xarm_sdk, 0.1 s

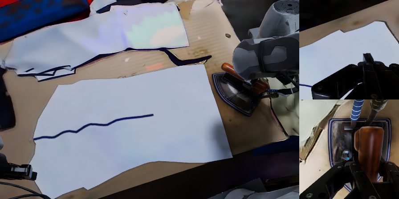R 379 -448 93, -12 -7 -99, -52 85 1, 32. L 305 311 161, -17 -31 -94, 30 89 -35, 0. Camera 135 23 857, 37 -13 -92, -34 -94 0
right.set_servo_cartesian([379.2, -447.8, 92.8, 179.6, -7.9, -148.3])
right.set_gripper_position(307)
left.set_servo_cartesian([305.0, 310.7, 160.6, -159.7, -3.3, 160.1])
left.set_gripper_position(0)

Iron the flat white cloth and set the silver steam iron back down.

right.set_servo_cartesian([382.6, -448.0, 93.0, 179.8, -7.6, -148.3])
right.set_gripper_position(0)
left.set_servo_cartesian([305.1, 310.8, 160.8, -159.7, -3.3, 160.1])
